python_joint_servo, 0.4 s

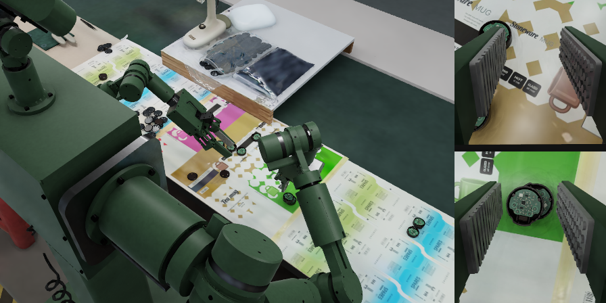R joints 140 -77 39 97 43 -99 -130, 470 -235 47, 25 19 -95, 17 -97 -15, 37. L joints -102 -102 137 -104 -9 78 10, 477 1 51, 34 -59 -73, -87 -50 0, 37. Camera -212 -578 1022, 52 43 -74, 65 -76 0
right.servo_j([2.441, -1.350, 0.678, 1.691, 0.743, -1.733, -2.274])
right.gripper.move(0.037)
left.servo_j([-1.776, -1.785, 2.400, -1.808, -0.148, 1.364, 0.167])
left.gripper.move(0.037)

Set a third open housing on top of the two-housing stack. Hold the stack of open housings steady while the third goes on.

right.servo_j([2.596, -1.481, 0.861, 1.265, 0.936, -1.863, -1.963])
right.gripper.move(0.038)
left.servo_j([-1.754, -1.664, 2.247, -1.782, -0.387, 1.124, 0.387])
left.gripper.move(0.038)
